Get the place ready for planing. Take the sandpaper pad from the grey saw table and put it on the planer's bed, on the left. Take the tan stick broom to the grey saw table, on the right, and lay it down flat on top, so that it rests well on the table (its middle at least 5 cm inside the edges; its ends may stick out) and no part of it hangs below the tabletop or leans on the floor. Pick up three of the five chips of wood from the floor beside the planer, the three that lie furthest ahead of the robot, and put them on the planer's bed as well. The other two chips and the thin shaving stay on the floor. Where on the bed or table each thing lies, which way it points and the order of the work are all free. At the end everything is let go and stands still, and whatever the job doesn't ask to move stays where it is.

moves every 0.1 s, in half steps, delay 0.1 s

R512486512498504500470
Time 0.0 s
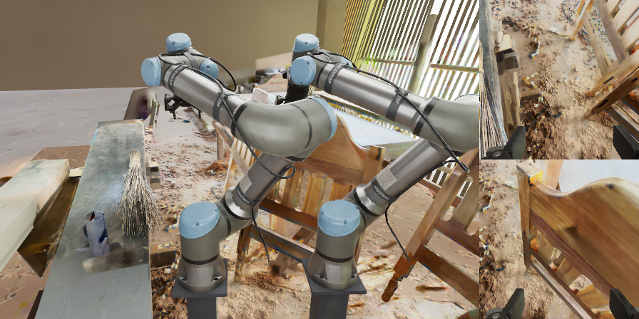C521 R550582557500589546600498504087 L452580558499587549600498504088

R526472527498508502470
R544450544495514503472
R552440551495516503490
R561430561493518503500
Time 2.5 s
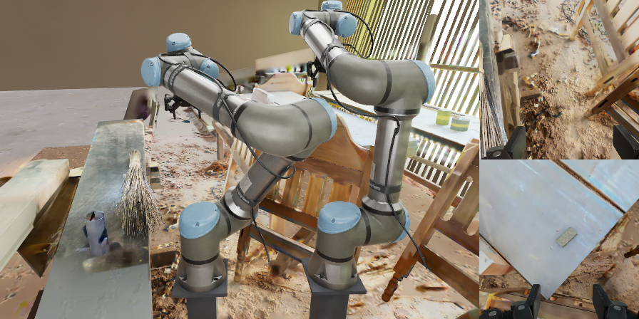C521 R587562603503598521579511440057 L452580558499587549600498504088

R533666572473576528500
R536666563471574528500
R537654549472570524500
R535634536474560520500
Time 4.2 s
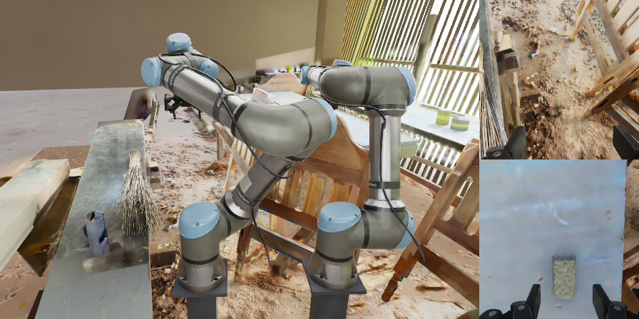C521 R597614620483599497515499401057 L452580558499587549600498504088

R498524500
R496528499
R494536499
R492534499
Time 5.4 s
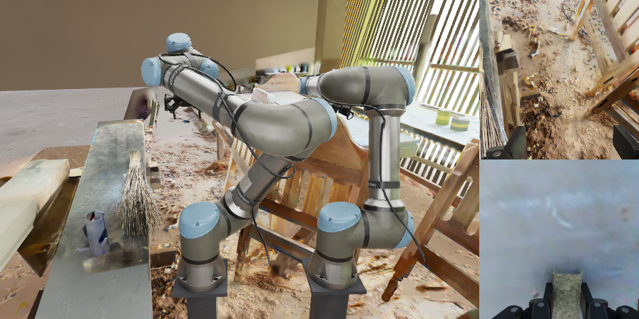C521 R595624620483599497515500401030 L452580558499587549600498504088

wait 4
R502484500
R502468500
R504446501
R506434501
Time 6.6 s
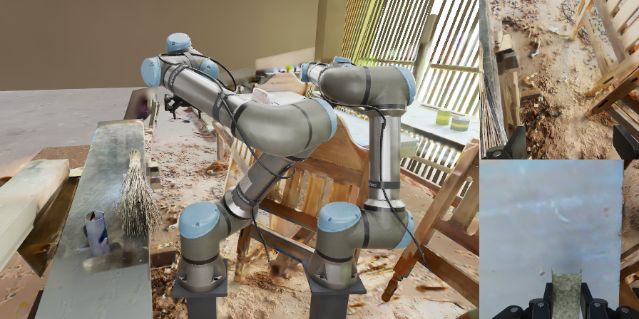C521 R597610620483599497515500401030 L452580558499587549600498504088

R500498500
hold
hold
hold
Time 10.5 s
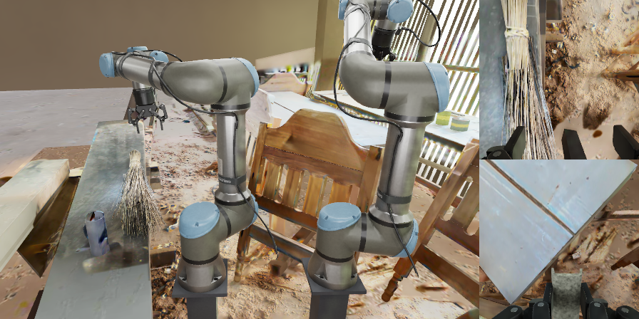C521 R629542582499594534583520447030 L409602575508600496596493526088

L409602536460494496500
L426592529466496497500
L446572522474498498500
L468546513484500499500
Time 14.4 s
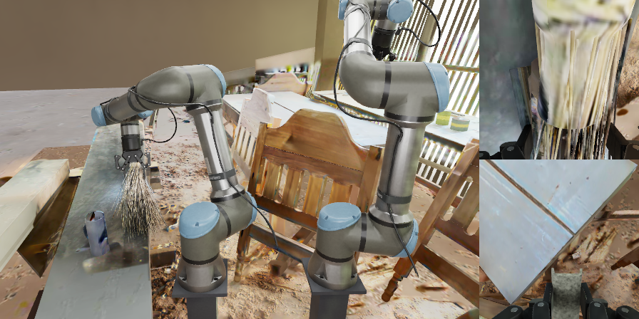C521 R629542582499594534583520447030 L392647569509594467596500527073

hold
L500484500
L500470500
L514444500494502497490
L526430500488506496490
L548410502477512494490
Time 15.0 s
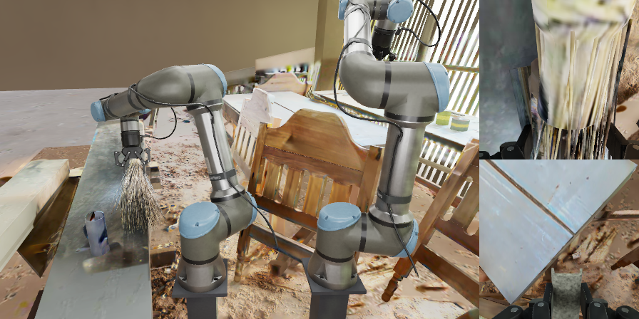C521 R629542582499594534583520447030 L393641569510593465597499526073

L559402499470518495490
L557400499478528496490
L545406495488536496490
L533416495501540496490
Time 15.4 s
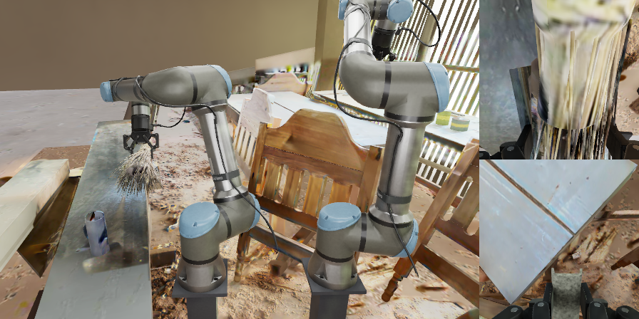C521 R629542582499594534583520447030 L402624569507587451599499513073

L525420496504540499490
L519428493510540500490
L517432493512540500490
L515436492512540498490
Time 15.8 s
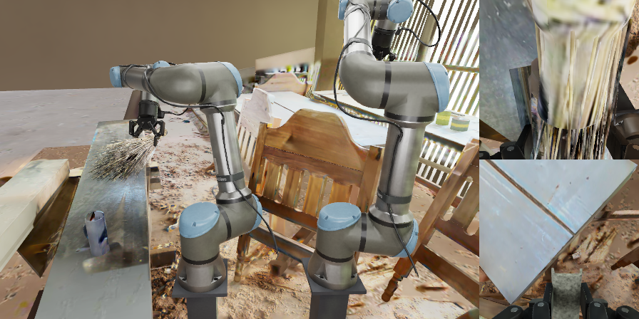C521 R629542582499594534583520447030 L406610568496588453599498488073

L515440494511538498490
L513448494509532497490
L511456496508526499490
L507474497506516501490
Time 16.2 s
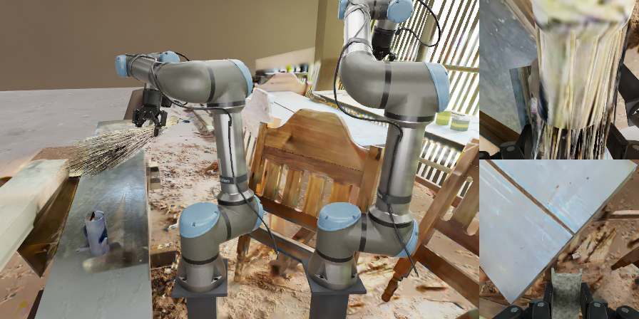C521 R629542582499594534583520447030 L409600567487591461594498466073

L504488499502508500490
hold
hold
hold
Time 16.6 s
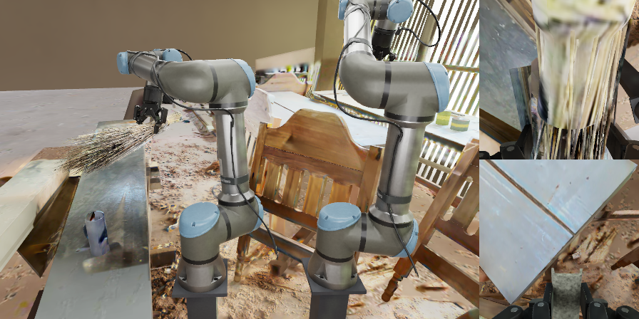C521 R629542582499594534583520447030 L409598567485592464592499461073

hold
L501498504502502500490
L506494523502510500490
L514486549504522501490
L526478579506538501490
L538470603508550501490
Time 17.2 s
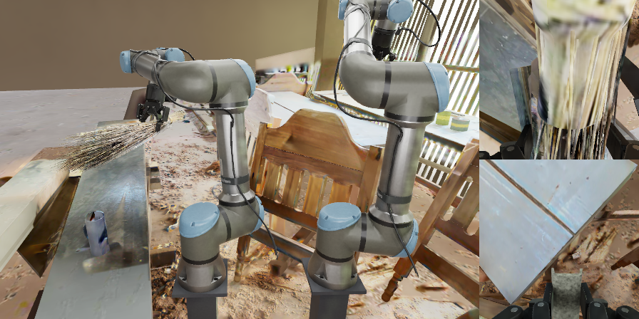C521 R629542582499594534583520447030 L411596573482592466588500453073

L555462624508560501490
L574456642508568503490
L596450655507576505490
L619444663509582508490
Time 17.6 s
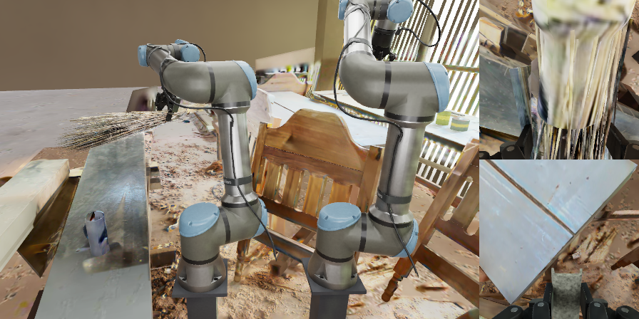C521 R629542582499594534583520447030 L422589595470594480564504423073

L645438665509588509490
L670434663508594511490
L694432653508594515490
L716428642507596517490
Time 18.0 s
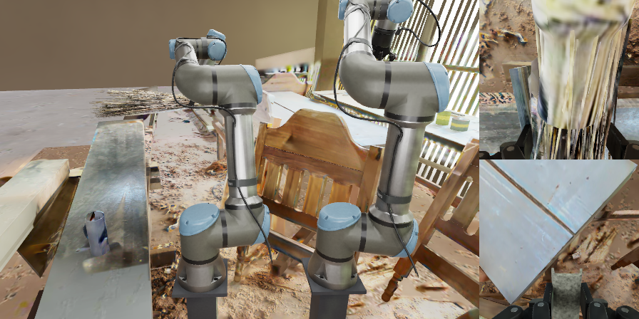C521 R629542582499594534583520447030 L449578625461592505512511401073

L735426623509594520490
L747426603509592522490
L755426578511588522490
L755428553510584524490
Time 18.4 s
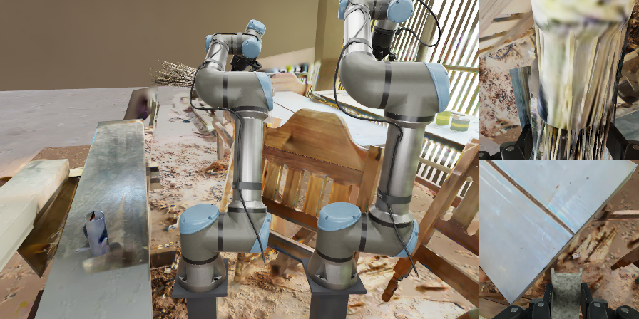C521 R629542582499594534583520447030 L493564647461586534453514413073

L750432530512580524490
L737438512512572524490
L720442495515564523490
L695448483513556520490
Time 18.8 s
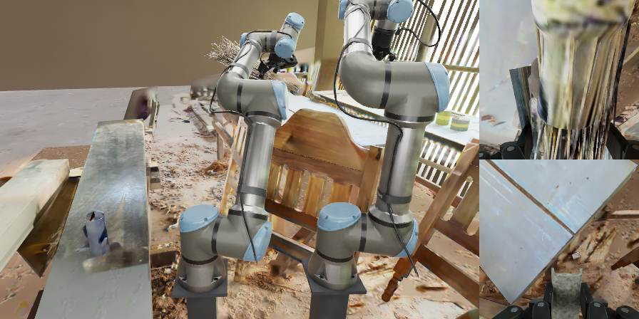C521 R629542582499594534583520447030 L537552652472577557415509447073

L668456477511548518490
L634464475510538516490
L599474478508528511490
L561484486505516507490
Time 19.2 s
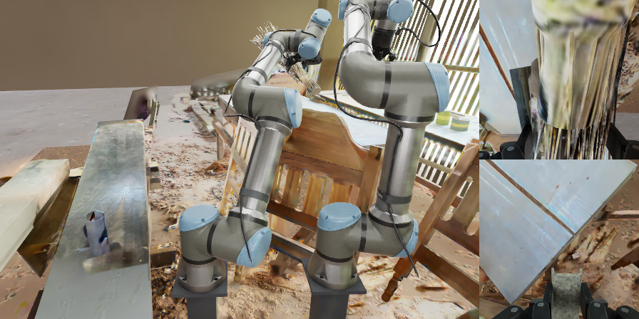C521 R629542582499594534583520447030 L567544648483570569403501475073

L525492494504506503490
L506500499
hold
L500494500
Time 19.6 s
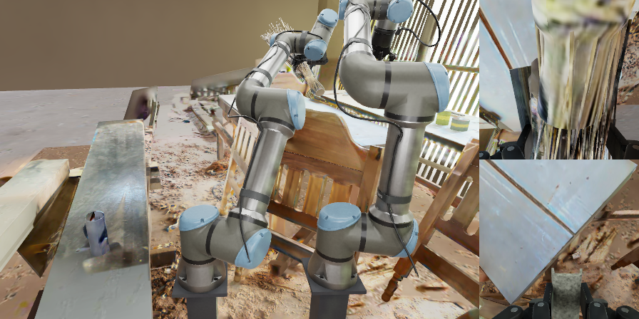C521 R629542582499594534583520447030 L572543647484568571402499479073

L500496500
L500496500
hold
hold
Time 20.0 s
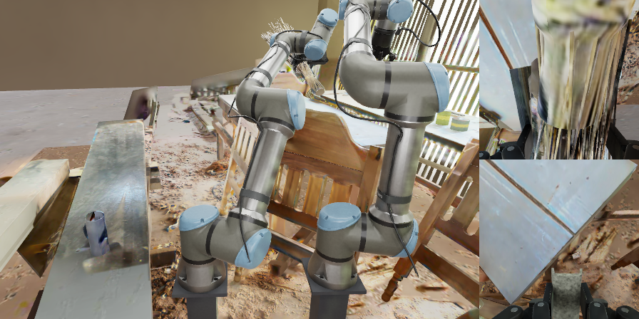C521 R629542582499594534583520447030 L572543647484568572402500479073

hold
L506532515494504501490
L521618556479516503490
L534732601461532504490
L526686579469526503490
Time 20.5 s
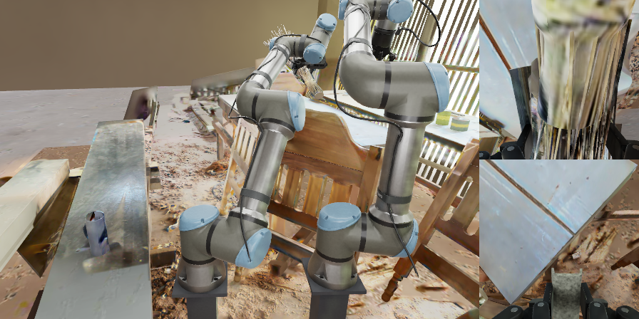C521 R629542582499594534583520447030 L575555653488573567401497485073

L522718578465530500490
L516748578462532496490
L511718567468528497490
L503676543474522496490
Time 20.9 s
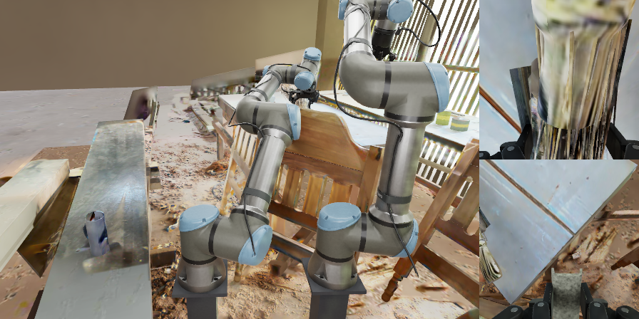C521 R629542582499594534583520447030 L579598668500587549400497506073

L502618525483516495490
L501596520485512495490
L499526506
L498504502
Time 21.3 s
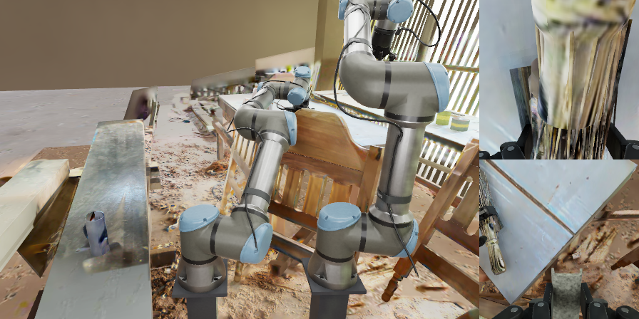C521 R629542582499594534583520447030 L580618672507591540401500516073

L498504500
L498504500
hold
hold
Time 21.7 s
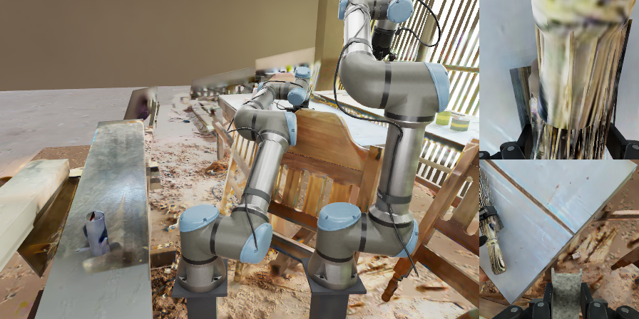C521 R629542582499594534583520447030 L580618672506592540401500516073

hold
L500512500
L500524500
L500532500
L500522500
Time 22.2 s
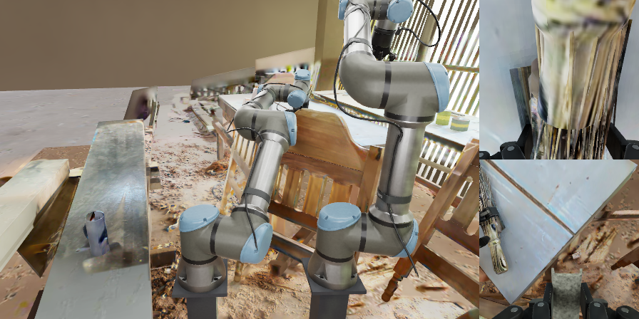C521 R629542582499594534583520447030 L579622672506592539401500516073

L500510500502500500515
L500500500502500500515
L500500500502500500515
L500498500500502500510
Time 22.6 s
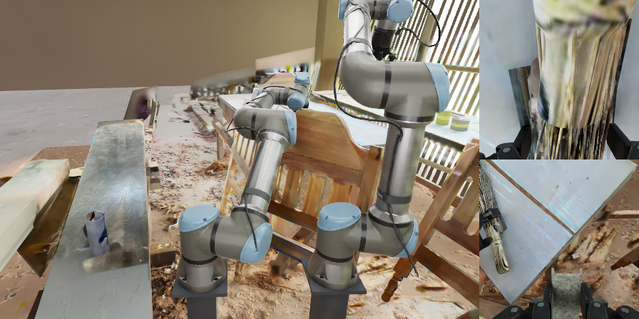C521 R629542582499594534583520447030 L579624673506591540401500515083

hold
L502494500
hold
hold
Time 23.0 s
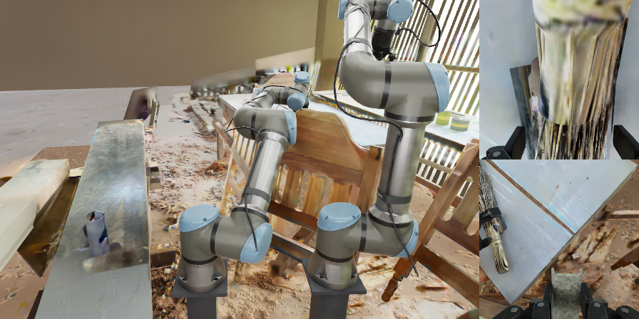C521 R629542582499594534583520447030 L579623673507591540401500516088

hold
hold
hold
L497482491
L497462481
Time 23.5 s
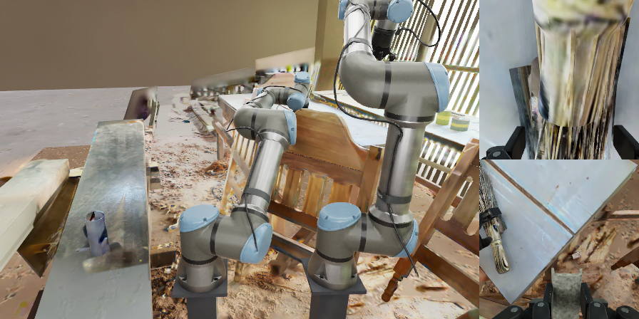C521 R629542582499594534583520447030 L579624673507591540401500516088

L495428467
L496408461
L494392448
L493384442
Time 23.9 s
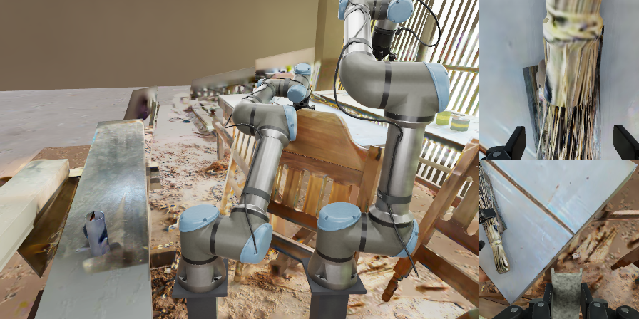C521 R629542582499594534583520447030 L579614668506592540401500516088

L487382433502498500500
L479386430
L466396422504496501500
L457404416504494501500
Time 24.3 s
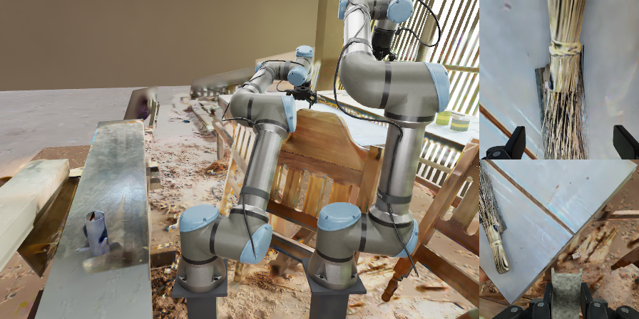C521 R629542582499594534583520447030 L575592655506591540401499515088

L447414412506492501500
L441416411506492499500
L437422411506492499500
L435422411506490501500
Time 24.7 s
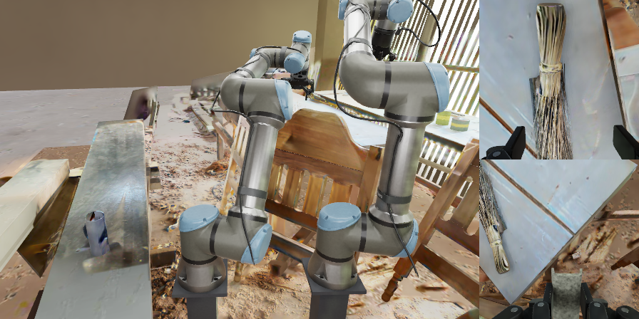C521 R629542582499594534583520447030 L566577639504590543401499511088

L435424411506490501500
L435424411506490501500
L434426410506490501500
L435424411506490501500
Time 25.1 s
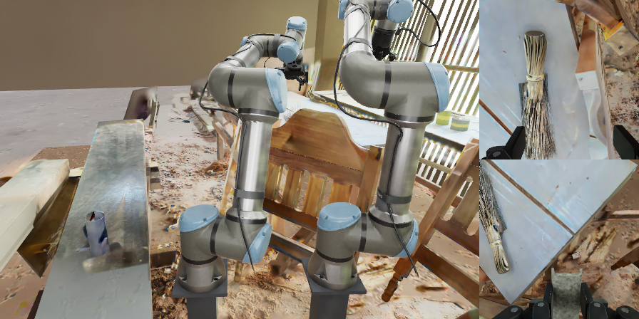C521 R629542582499594534583520447030 L555564623500589546400498505088

L434426410506490501500
L435426411506492501500
L435426411506492501500
L435426411506492501500
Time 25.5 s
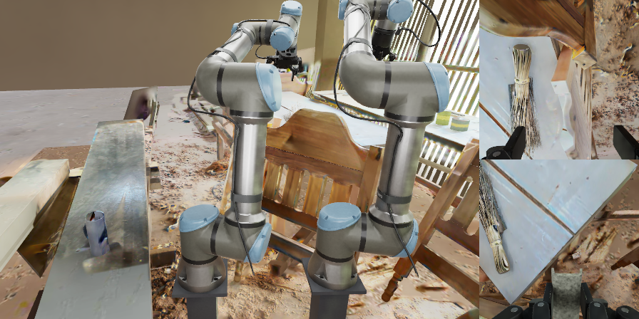C521 R629542582499594534583520447030 L543551607497587549400497499088

L434426410506490501500
L434428410506490501500
L436426409506490501500
L436428409506490501500
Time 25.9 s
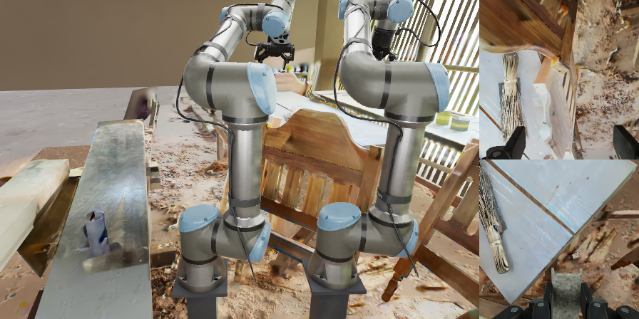C521 R629542582499594534583520447030 L531537591493585552400496493088

L435426411506490501500
L434424410506490501500
L435424411506492501500
L436426409506492501500
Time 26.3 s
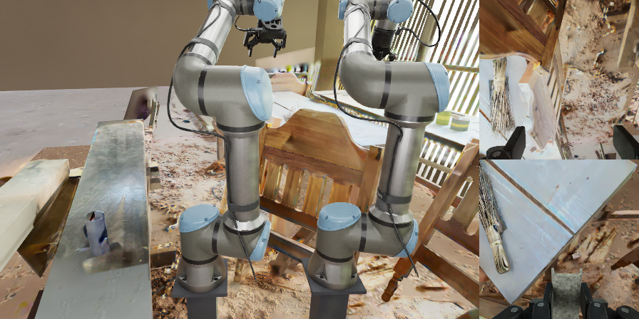C521 R629542582499594534583520447030 L520524575489583554401496487088

L436426409508492501500
L436426409508490501500
L435426411506490501500
L435426411506490501500
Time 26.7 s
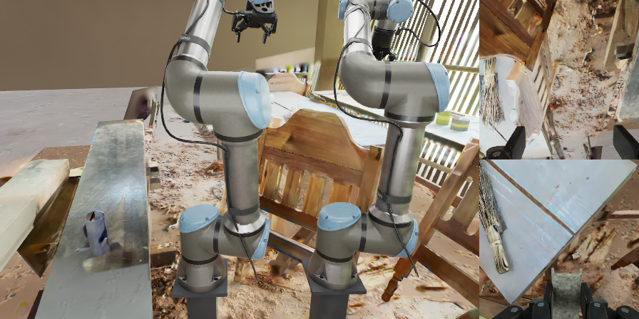C521 R629542582499594534583520447030 L508511559486581557402495482088

L435426411506492501500
L439430411506492501500
L447440425504492499500
L456450436504494499500
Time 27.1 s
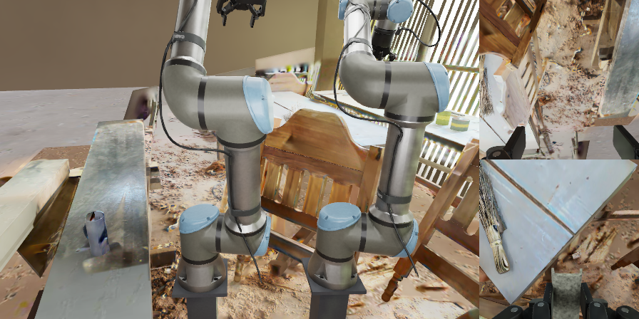C521 R629542582499594534583520447030 L497499543482579558403495476088

L476470464
L490486484
hold
hold
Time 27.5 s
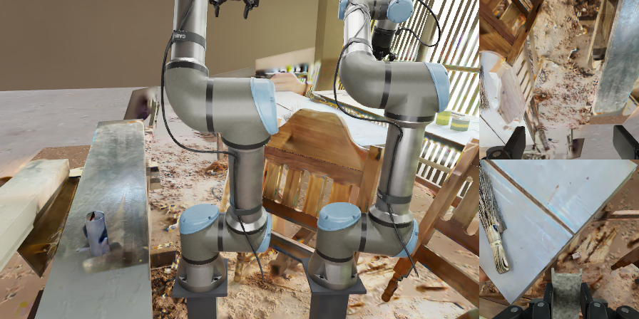C521 R629542582499594534583520447030 L492494537481578559403496474088

hold
R495504507500496498490
R475510526498490498490
R447522554496480497490
R412534581492470497490
R376548601491458492490
R339560616489448490490
